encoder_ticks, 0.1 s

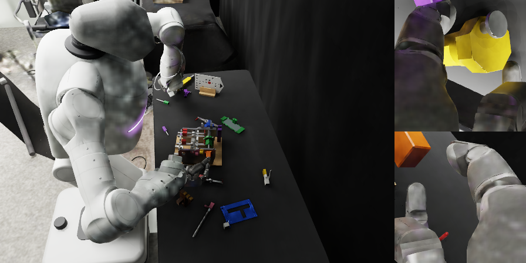R joints 61 -67 -9 111 37 -23 11, 383 -122 117, 64 77 2, 4 -6 100, 32, tips -47 -75 198, -44 -114 198, -24 -78 97, -5 -82 91, 16 -87 80. L joints 98 -11 -99 87 116 -39 13, 292 486 20, 31 19 -93, -72 68 -10, 60, tips -52 61 200, -51 131 200, -25 77 99, -5 79 94, 14 83 85. Camera 259 -829 1058, 8 68 -73, 99 -12 0
2740,1286,1940,3313,2472,1782,2175,32,-47,-75,198,-44,-114,198,-24,-78,97,-5,-82,91,16,-87,80,3160,1918,924,3034,3367,1610,2197,60,-52,61,200,-51,131,200,-25,77,99,-5,79,94,14,83,85

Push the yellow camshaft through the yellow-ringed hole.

2740,1286,1940,3313,2472,1782,2175,35,-47,-75,198,-44,-114,198,-24,-78,97,-5,-82,91,16,-87,80,3160,1918,924,3034,3367,1610,2197,21,-47,72,198,-46,119,198,-25,77,99,-5,79,94,14,83,85
